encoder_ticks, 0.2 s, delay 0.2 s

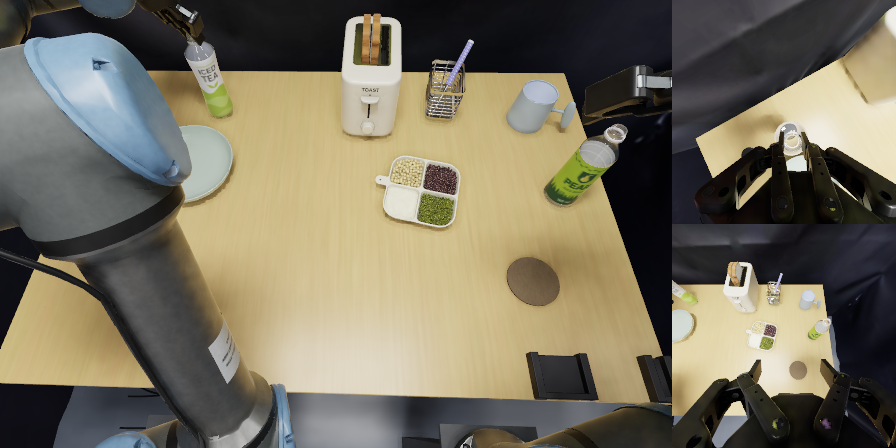R joints -72 -54 -111 -77 81 15, 379 -310 422, 48 -1 -88, 0 -100 1, 87. L joints -70 -122 -70 -64 75 47, 790 321 217, 30 -18 -94, -50 -86 0, 27. Camera 74 -8 740, 46 3 -89, 3 -100 -2
1229,1428,782,1176,2972,2216,87,1252,654,1255,1316,2898,2588,27

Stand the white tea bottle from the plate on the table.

1229,1428,782,1176,2972,2216,87,1251,653,1249,1325,2898,2587,56
